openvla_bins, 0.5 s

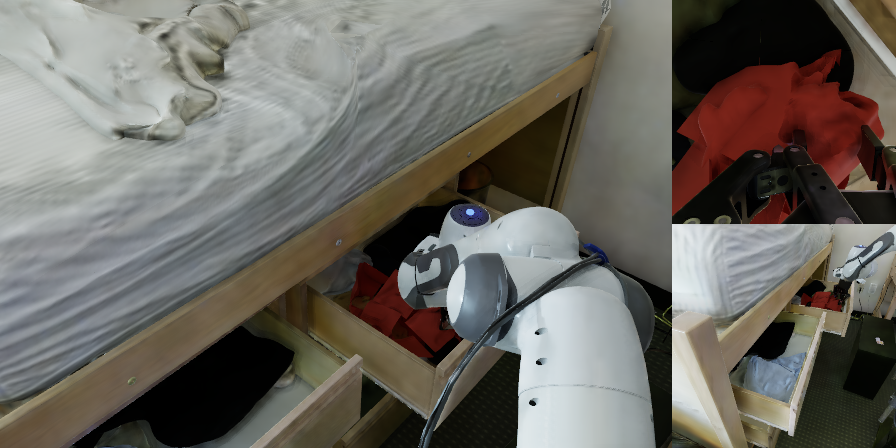R 236 207 1318, 0 66 75, 7 75 -65, 40. Camera 535, 0 -80 -60

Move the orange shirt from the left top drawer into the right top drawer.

132 91 88 128 128 129 114
